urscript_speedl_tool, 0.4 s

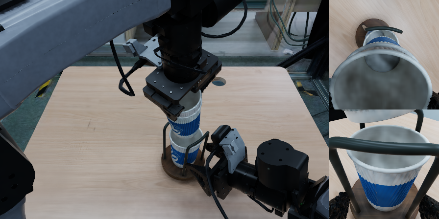R 77 483 329, -71 30 63, 66 0 75, 70. L 35 318 337, 10 97 21, 67 -23 71, 73. Camera 554, 0 71 71, 100 0 0

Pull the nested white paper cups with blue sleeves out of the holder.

speedl(in_tool([0.000, 0.000, 0.000, 0.00, 0.00, 0.00]), a=5) # right
rq_move(106) # right
speedl(in_tool([0.000, -0.001, 0.004, 0.00, -0.01, 0.00]), a=5) # left
rq_move(63) # left
